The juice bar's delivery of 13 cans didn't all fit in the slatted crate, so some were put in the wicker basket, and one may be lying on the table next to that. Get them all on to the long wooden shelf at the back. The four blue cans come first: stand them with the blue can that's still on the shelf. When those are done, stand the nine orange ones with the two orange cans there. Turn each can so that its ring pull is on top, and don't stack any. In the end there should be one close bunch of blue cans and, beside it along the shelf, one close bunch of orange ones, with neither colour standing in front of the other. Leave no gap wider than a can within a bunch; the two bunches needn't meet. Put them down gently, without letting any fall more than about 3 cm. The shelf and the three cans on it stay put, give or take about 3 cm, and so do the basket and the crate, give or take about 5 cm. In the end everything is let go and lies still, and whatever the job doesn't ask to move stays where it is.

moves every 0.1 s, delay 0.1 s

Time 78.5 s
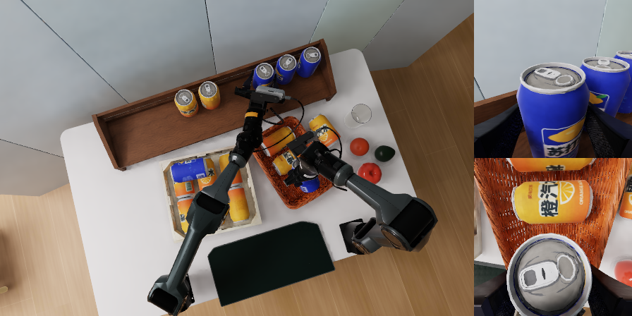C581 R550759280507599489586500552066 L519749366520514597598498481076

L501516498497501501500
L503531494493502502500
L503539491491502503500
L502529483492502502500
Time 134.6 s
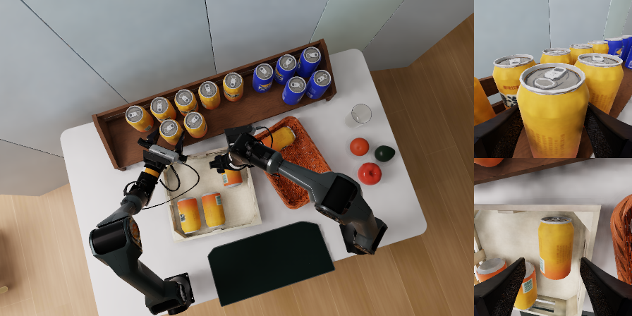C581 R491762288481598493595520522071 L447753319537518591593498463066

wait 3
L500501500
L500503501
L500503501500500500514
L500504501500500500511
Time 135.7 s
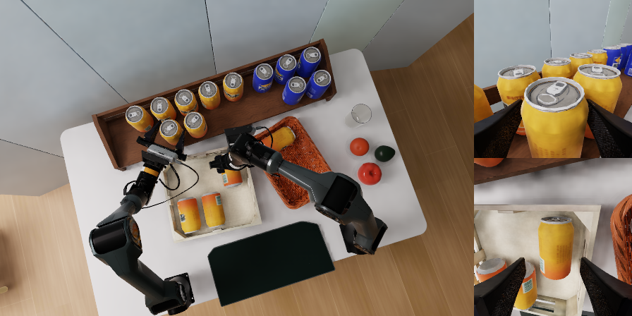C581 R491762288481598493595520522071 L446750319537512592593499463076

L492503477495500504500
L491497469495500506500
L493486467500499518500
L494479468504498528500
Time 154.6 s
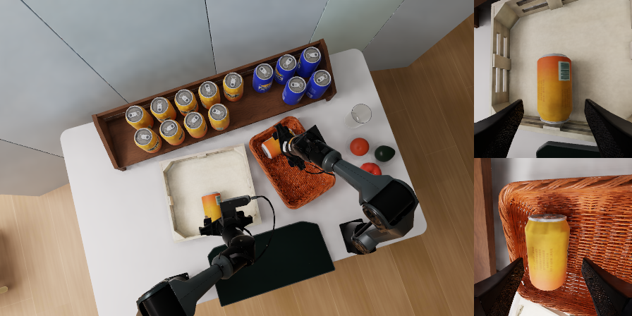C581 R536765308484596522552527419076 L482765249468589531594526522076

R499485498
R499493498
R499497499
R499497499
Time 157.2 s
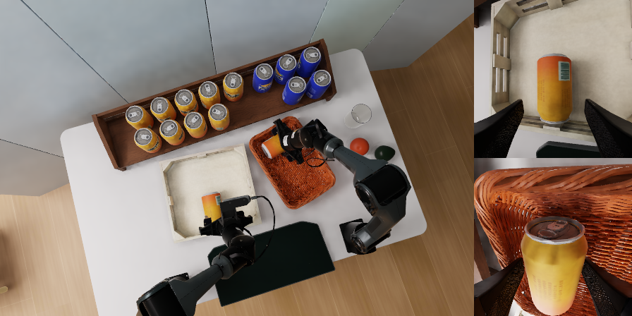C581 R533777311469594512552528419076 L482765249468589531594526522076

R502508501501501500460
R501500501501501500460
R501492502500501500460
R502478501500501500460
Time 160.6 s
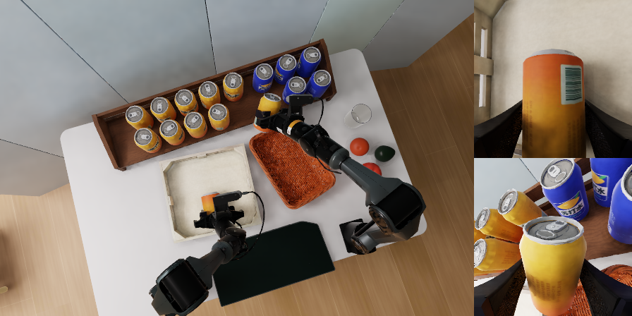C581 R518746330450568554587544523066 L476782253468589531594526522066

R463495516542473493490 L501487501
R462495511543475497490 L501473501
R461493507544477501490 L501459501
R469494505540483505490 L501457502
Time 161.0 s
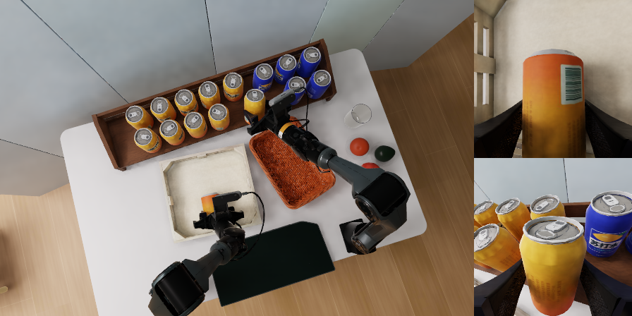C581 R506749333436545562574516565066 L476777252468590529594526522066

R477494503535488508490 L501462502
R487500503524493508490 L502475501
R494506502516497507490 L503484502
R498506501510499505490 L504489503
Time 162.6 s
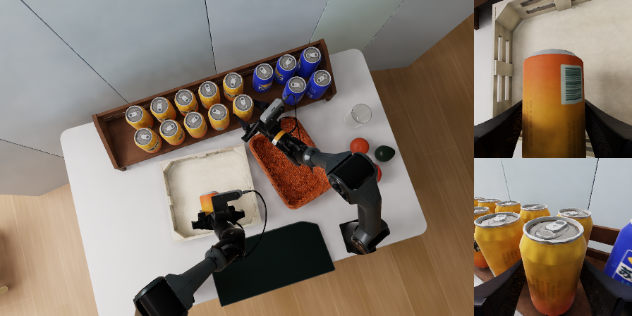C581 R500753334425519564565499576066 L476768253468590531594526522066

hold
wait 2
R500503500 L497500500499497499490
R500506500 L494501500498493499490
R500506500500500500514 L486502499494484496490
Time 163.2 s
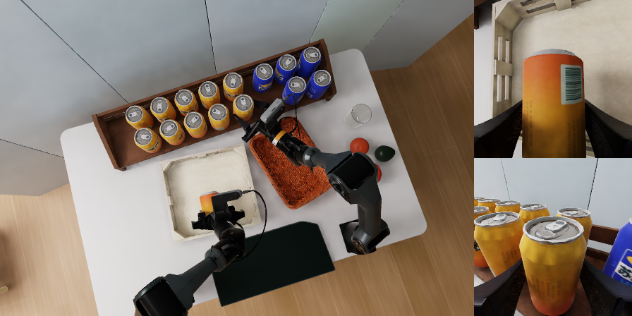C581 R500754334425519564565499576066 L476768253468590529594525524066

R500505500500500500511 L479503497492476494490
R500502500500500500508 L475504495488467490490
R500508500 L474503493487462487490
R505512496496500496500 L479501494487460484490
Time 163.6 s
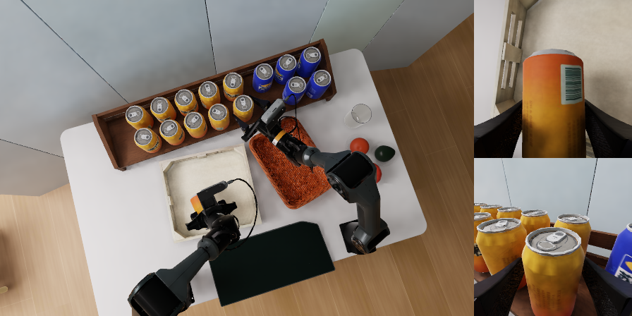C581 R499751334425514564565499576076 L468769252471595509583521552066

R509511492495500495500 L484499495487459482490
R517503485495500495500 L489496500489459480490
R523498480495500496500 L492494504490460478490
R526484479496500498500 L493490511493460477490
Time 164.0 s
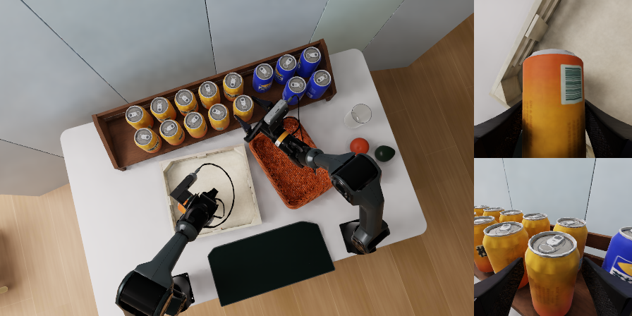C581 R503748331425514564565499576076 L463768251492599487553515583066

R526472480497500500500 L493487517495460476490
R526464483 L490484525499460475490
R527464485497500496500 L486481531501461475490
R531480488496501486500 L478478536504461476490
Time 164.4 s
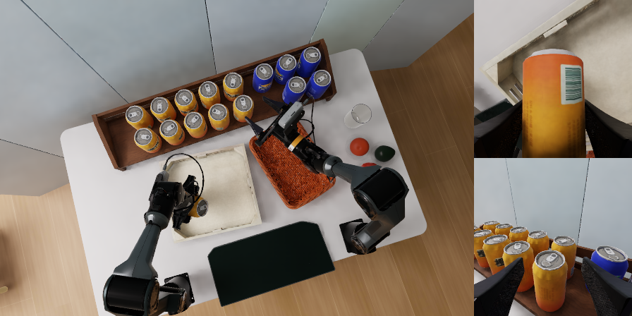C581 R510733327424509565565499576076 L460764256521597486518510598066

R535495491495503477500 L473475540507461476490
R549506498492509473500 L464473542509461478490
R561509503489514471500 L457472544511461479490
R571506503486519477500 L449471544513462481490
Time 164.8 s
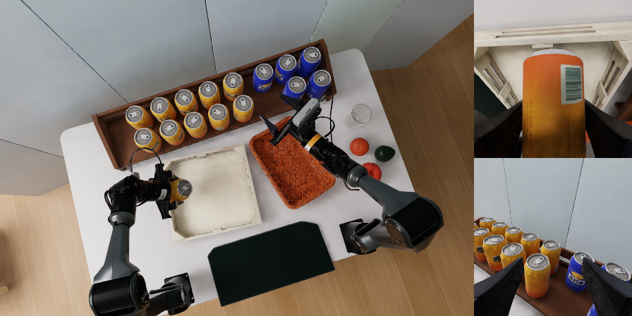C581 R525722326433524570569486571076 L447756270547588512469504595066

R575501500483522482500 L444472543514463481490
R575494490480523490500 L440473541516464482490
R575490481478525496500 L438475540517464482490
R566493470477522502500 L438478541518467481490
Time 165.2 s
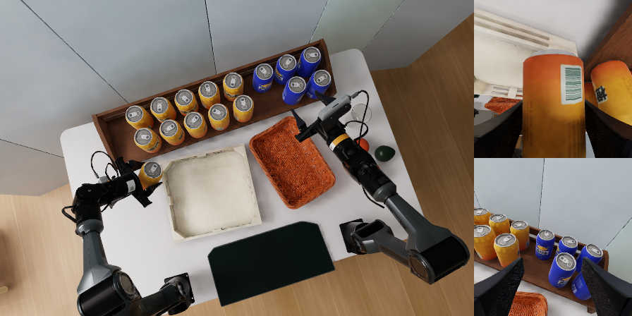C581 R549715326456542579582484555076 L428748282550574545433500575066

R557497462476520505500 L437480544520468481490
R538503465480513505500 L448490545521474483490
R524508471484508503500 L460499545521479485490
R511511482488504501500 L475512541519486489490
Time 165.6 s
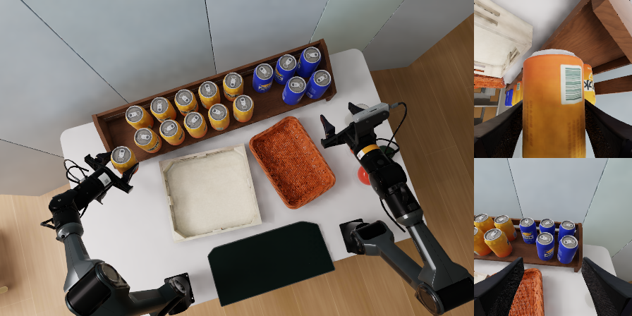C581 R564710317467552579592498540076 L412746295545552572414502552066

R505512489491501500500 L484521536517489491490
R502511493493501500500 L489521524511493495490
R501511495494500499500 L492519514507495497490
R500511495494500499500 L496513507504497498490
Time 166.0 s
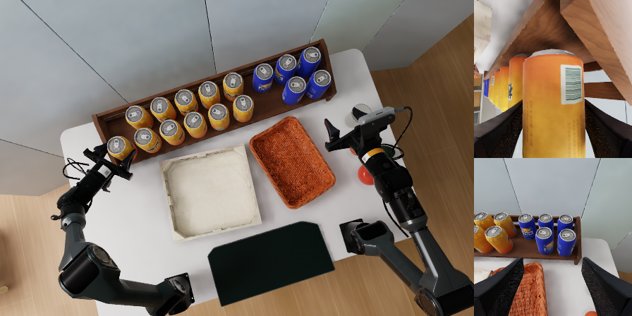C581 R565710315468554578592500538076 L408754304542540582411501545066

R500511495494500499500 L498508504503498499490
R500509496495500499500 L498503502502498498490
R500506498497500500500 L499500502501498498490
R499504499 L499499501501498498490
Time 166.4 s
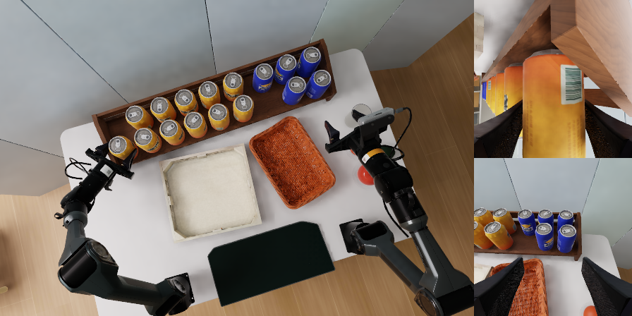C581 R565712314468558575592500538076 L408756304541539582411500545066

R499502500 L499498501501498498490
R500502500 L499498501501498498490
R500502500 L499498501501498498490
R500502500 L499498501
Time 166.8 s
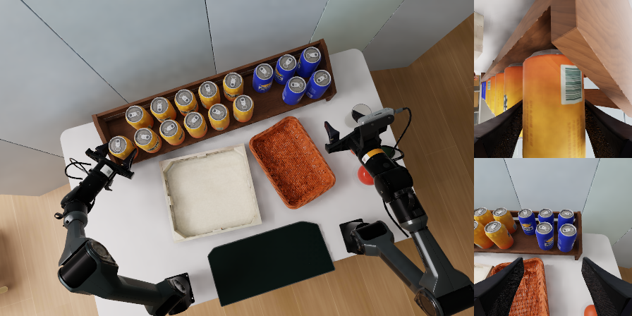C581 R565712314468558575592501538076 L408756305541539583410501544066

R500502500
hold
hold
hold
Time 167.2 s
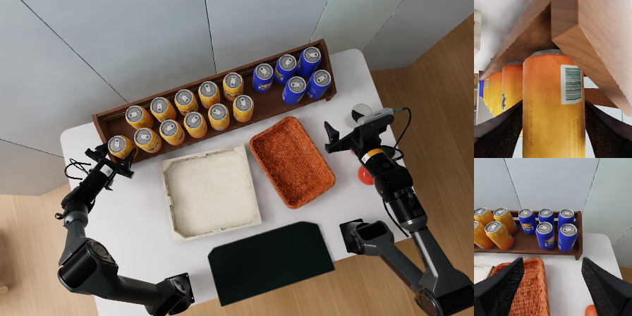C581 R565712314468558575592501538076 L408756305540538583410501543066

L500502500
L500504501
L500505501499500500514
L500504501499500500511
L500503500499500500509
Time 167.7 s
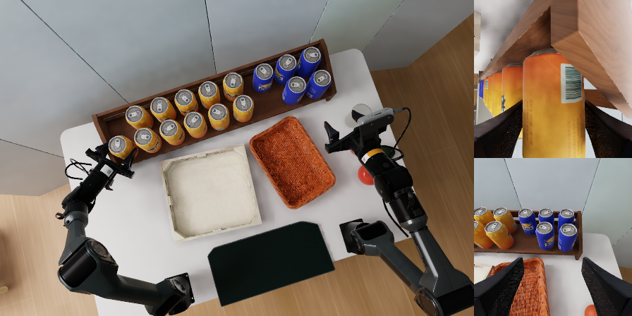C581 R565712314468558575592501539076 L408756305540537583410501543076

L500504500
L497502495
L495500490
L489495480496500502500
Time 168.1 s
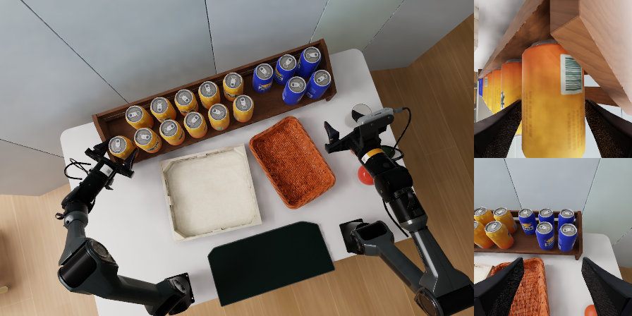C581 R565712314468558575592501539076 L407754305540536584410501543076

L485494470494501503500
L479505458489501508500
L474517450485501513500
L467528440480501521500
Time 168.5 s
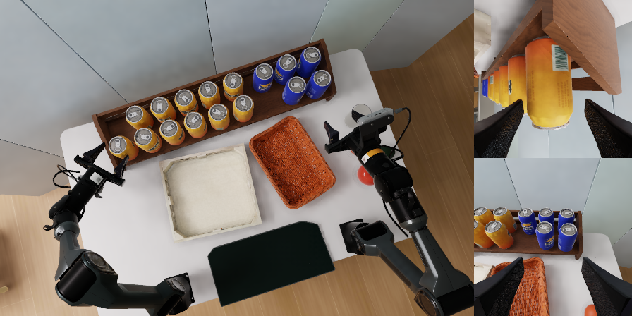C581 R565712314468558575592501539076 L402750296539541583410497544076

L460535434476501526500
L459529433477503532500
L461522435479505534500
L472506446484510535500
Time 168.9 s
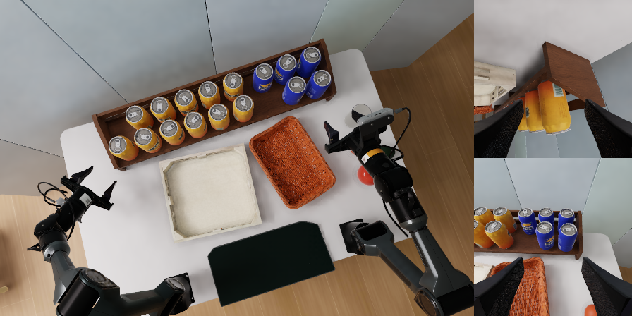C581 R565712314468558575592501539076 L389755274524568569417479551076

L481494456488515535500
L496480469493521536500
L505471477497525537500
L516467485500529536500
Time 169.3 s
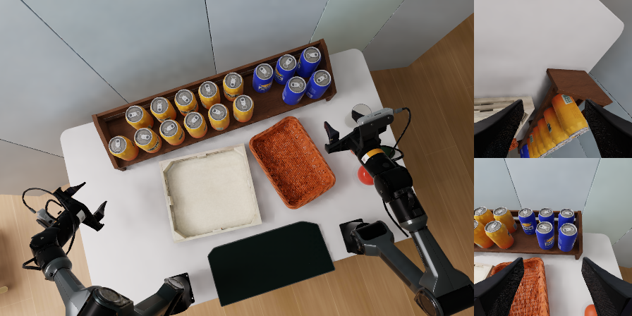C581 R565712314468558575592501539076 L388747263510579560443455569076

L523465490501531536500
L524470492502529532500
L523474492502525528500
L516485494500518521500
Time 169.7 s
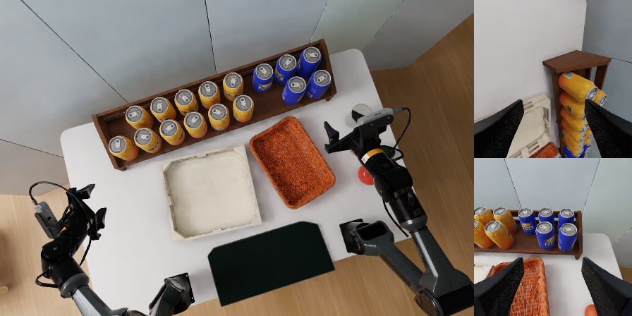C581 R565712314468558575592501539076 L398733262504578563487438578076

L510492495499512515500
L502500496498506509500
L497505497498503505500
L495507497498501503500
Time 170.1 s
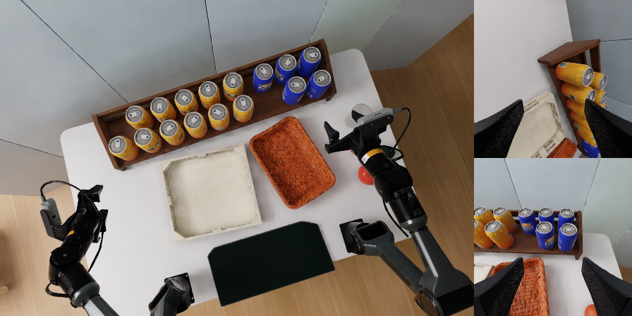C581 R565712314468558575592501539076 L401729261502577563502437577076

L495507498498500503500
L494507498498499502500
L494506498498498502500
L494505498498499502500
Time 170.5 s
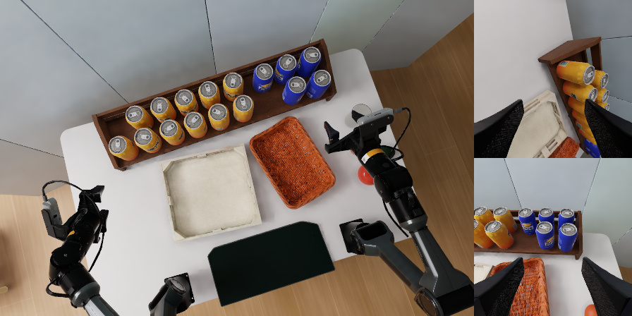C581 R565712314468558575592501539076 L402730261503578563504437578076

L494504499
L496503500
L497502500
hold
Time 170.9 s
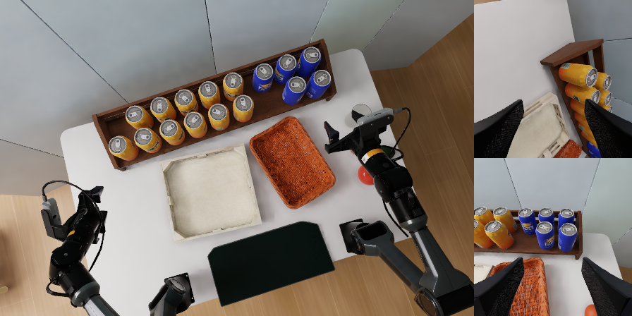C581 R565712314468558575592501539076 L401731260501579562504438579076

hold
hold
hold
hold
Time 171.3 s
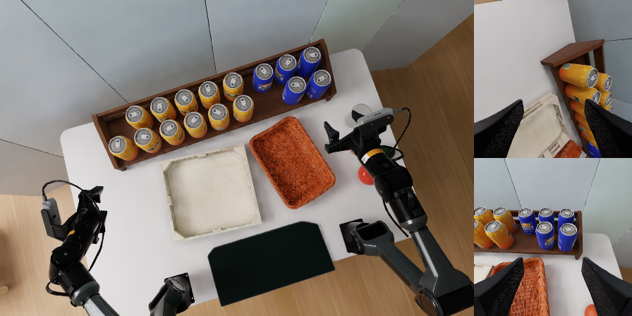C581 R565712314468558575592501539076 L400731260501579561504439579076

hold
hold
hold
hold
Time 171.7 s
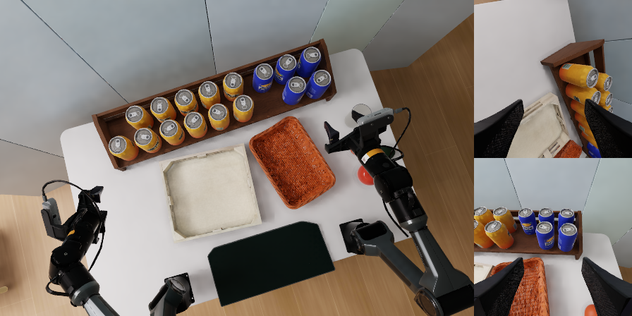C581 R565712314468558575592501539076 L400731260501579561504439579076

hold
hold
hold
hold
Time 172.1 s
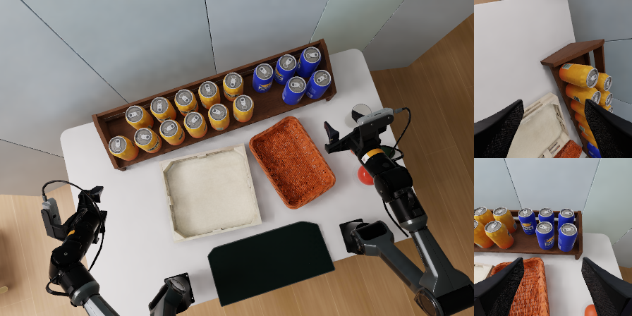C581 R565712314468558575592501539076 L400731260501579561504439579076

done
